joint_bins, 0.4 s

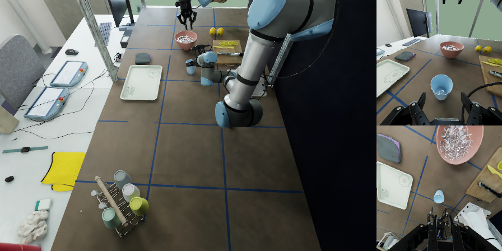R joints 53 -63 116 -95 145 125, 425 -195 306, -17 39 -91, -91 -40 0, 35. L joints -19 -125 -86 -153 -89 -17, 386 -60 121, 31 -70 -65, -91 -40 0, 87. Camera 381 1110 1013, 2 -57 -82, -100 -3 -1

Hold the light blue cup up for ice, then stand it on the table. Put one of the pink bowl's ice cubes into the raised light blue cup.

128 128 128 128 128 128 100 128 128 129 128 128 128 255
